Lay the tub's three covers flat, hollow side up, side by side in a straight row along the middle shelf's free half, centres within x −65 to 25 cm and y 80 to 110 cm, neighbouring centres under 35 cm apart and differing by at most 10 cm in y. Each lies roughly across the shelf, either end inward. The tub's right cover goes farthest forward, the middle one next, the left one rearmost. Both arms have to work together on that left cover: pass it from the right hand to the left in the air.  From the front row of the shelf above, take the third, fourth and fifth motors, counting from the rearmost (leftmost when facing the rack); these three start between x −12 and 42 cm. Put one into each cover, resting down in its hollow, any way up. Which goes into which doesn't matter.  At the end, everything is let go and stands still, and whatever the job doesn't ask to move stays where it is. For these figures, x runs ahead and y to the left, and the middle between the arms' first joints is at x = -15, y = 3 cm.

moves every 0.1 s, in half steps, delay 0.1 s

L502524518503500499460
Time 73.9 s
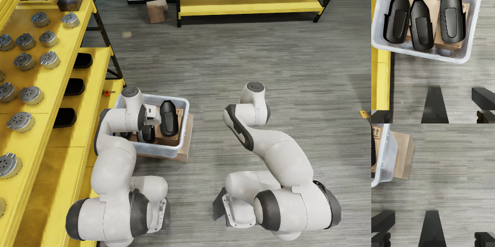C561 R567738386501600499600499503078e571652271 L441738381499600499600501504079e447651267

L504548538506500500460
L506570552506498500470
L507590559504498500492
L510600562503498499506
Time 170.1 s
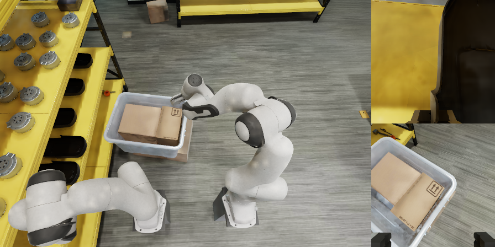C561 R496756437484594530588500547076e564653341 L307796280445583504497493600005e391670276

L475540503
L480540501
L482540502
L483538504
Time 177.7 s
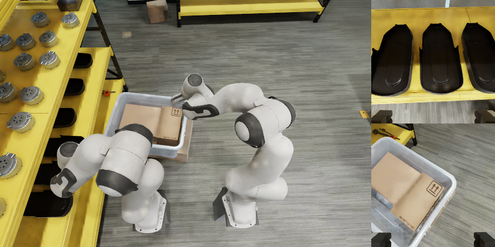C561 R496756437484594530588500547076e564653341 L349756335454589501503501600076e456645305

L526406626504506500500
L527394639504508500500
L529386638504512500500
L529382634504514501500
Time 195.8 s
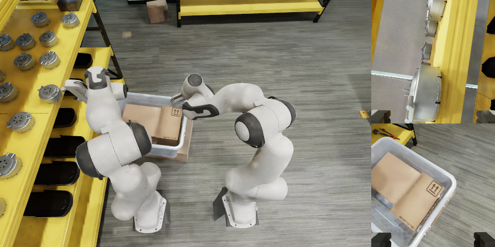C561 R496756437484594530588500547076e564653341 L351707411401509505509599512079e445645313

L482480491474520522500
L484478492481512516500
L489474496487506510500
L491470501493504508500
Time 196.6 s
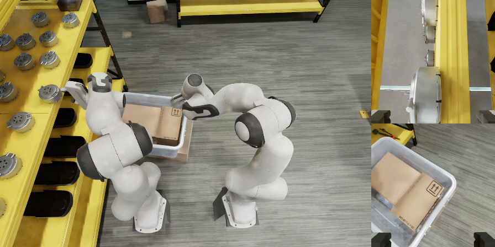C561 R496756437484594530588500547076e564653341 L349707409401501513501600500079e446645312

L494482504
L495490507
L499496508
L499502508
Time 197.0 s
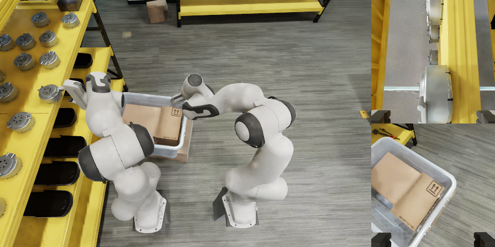C561 R496756437484594530588500547076e564653341 L349704409401500513500600500079e447645311

L500504506
L500504506
L500504506
L498504506
L499506504
L497506503
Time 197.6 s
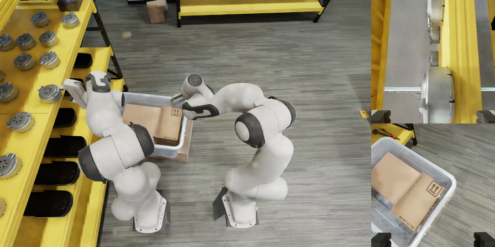C561 R496756437484594530588500547076e564653341 L349704409401500514500600500079e447645311

L497506503
L497506503
L497506503
L497504503
hold
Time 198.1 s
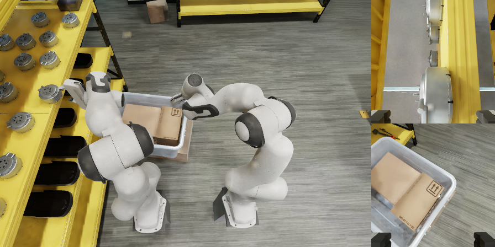C561 R496756437484594530588500547076e564653341 L349704409401501514501600500079e446645311

hold
hold
hold
hold
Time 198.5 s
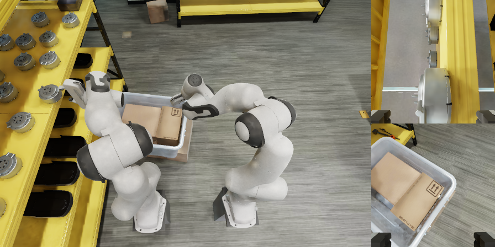C561 R496756437484594530588500547076e564653341 L348704410401501513501600500079e445645311

L485498500
L470498501
L460498504
L459500505
L463502507
L469502507
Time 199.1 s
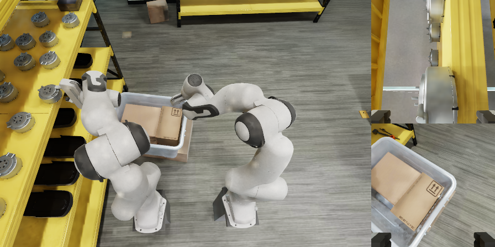C561 R496756437484594530588500547076e564653341 L343704410401500513500600500079e443645312

L473500504
L473500502
L473498502
L473500502
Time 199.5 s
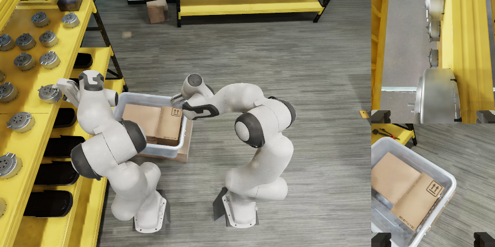C561 R496756437484594530588500547076e564653341 L340704410401500512500600500079e440646314

L478500502
L485500500
L489500500
L494500500
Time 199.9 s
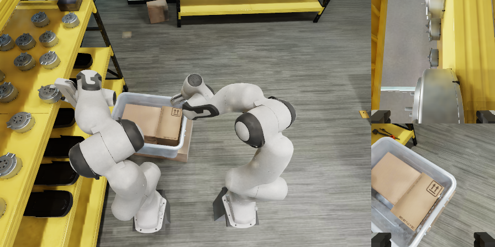C561 R496756437484594530588500547076e564653341 L338704411401500512500600500079e439646314

L494498500
L494498500
L496498499
hold
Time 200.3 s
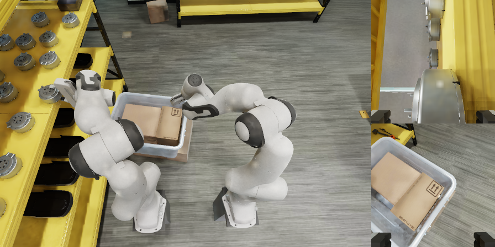C561 R496756437484594530588500547076e564653341 L337704411401501513500600500079e439646314

hold
L504498501
L504498501
hold
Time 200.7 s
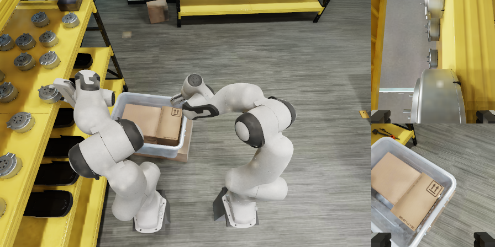C561 R496756437484594530588500547076e564653341 L337704411401501513501600500079e438646314

hold
hold
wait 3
L501498498501500503460
L501498498501500503460
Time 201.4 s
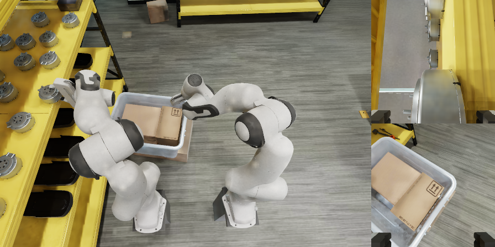C561 R496756437484594530588500547076e564653341 L337704411401501514501600500062e439646314

L501500496502500501460
L501500496502500501460
L501500496502500501460
L501500496502500501460
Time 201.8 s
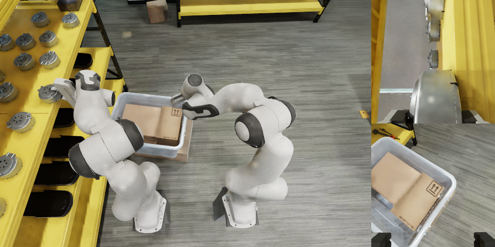C561 R496756437484594530588500547076e564653341 L337704411401500514500600499045e439646314

hold
hold
hold
hold
hold
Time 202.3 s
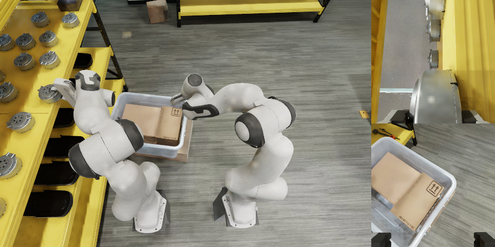C561 R496756437484594530588500547076e564653341 L337704411401500514500600500045e439646314

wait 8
L525490503
L546482508503498499490
L573484516
L596486525505496498490
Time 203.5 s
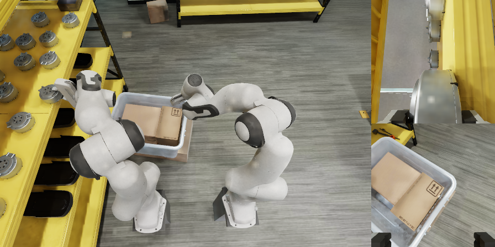C561 R496756437484594530588500547076e564653341 L340704411401500514500600501045e440646314

L606488531507496498490
L587488525504496500490
L585490525505496498490
L583492524508494497490
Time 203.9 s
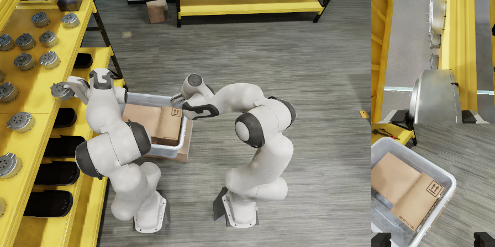C561 R496756437484594530588500547076e564653341 L354704415401500513500600504044e445645313

L590492527508494497490
L575486523507496498490
L573500518516492498490
L569516510528488494490
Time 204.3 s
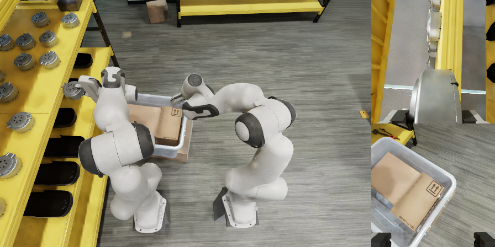C561 R496756437484594530588500547076e564653341 L366707418401502511503600508044e447645314

L558520506528486494490
L535540499533484492490
L510558491539482489490
L495548496530484490490
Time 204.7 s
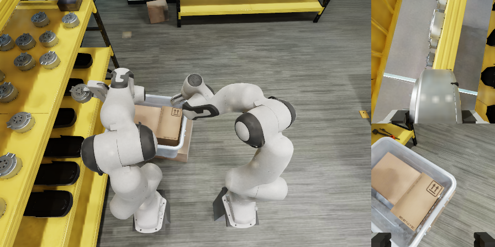C561 R496756437484594530588500547076e564653341 L373712415400503505504597526044e447646315

L485560494530482488490
L482566491536482486490
L486548497529484488490
L482556491531484486490
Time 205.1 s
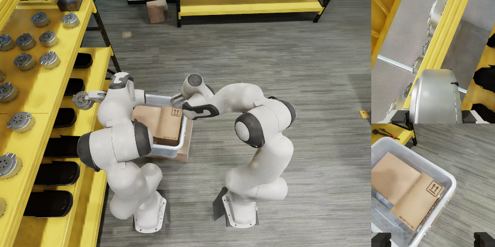C561 R496756437484594530588500547076e564653341 L371722411400507499506591542044e443646318

L479560487537480487490
L483546493530484490490
L480556490530482488490
L479564487536480486490
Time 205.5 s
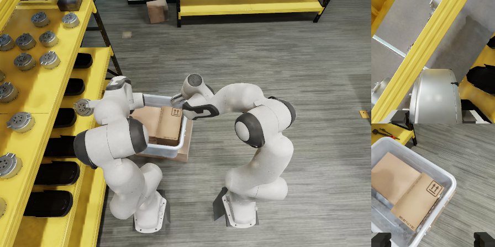C561 R496756437484594530588500547076e564653341 L369731407401513495507582557044e440647320

L481550493529484488490
L478558489531482486490
L477566487536480486490
L481552493529484488490
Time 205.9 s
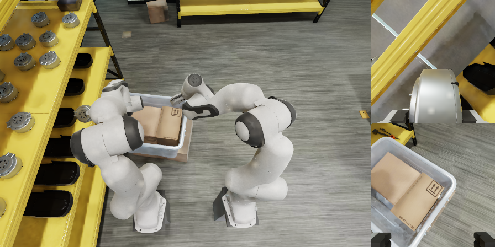C561 R496756437484594530588500547076e564653341 L366740402402518490505570571044e436648322

L478560489531484486490
L474566485538482485490
L478552491530486488490
L474556485533484487490
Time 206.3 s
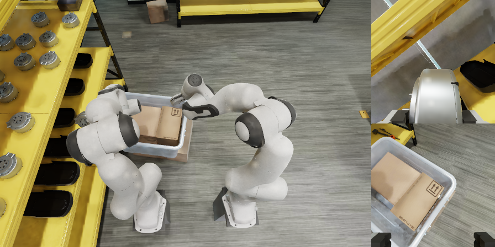C561 R496756437484594530588500547076e564653341 L364749398404525486503556583044e432649324

L468562483537484487490
L473548492528488489490
L466552487532486489490
L461558485537486489490
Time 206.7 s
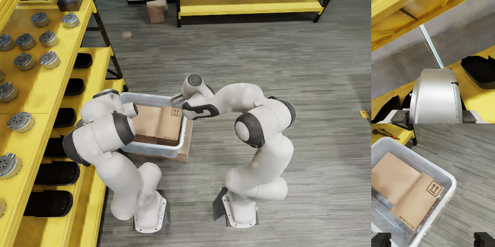C561 R496756437484594530588500547076e564653341 L361757392407533483498542591044e429650325

L467544496529490492490
L462550487532488491490
L456554485538488491490
L445562481542486491490
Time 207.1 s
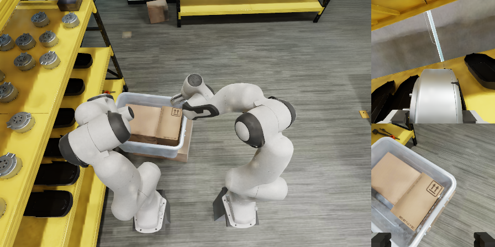C561 R496756437484594530588500547076e564653341 L357764388410539483493524597044e424651325

L437568475542484491490
L443558482533488492490e454520514
L433550495524492494490e448526518
L422542508517496496490
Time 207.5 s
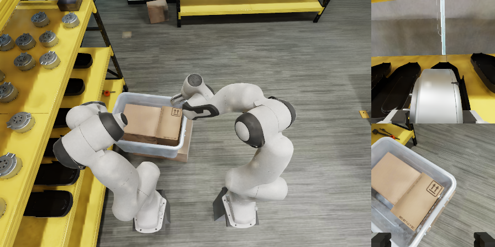C561 R496756437484594530588500547076e564653341 L349773380413546484485506599044e419653325

L410538521513498499490
L420530529510498497490
L412538532505500498490
L406542532
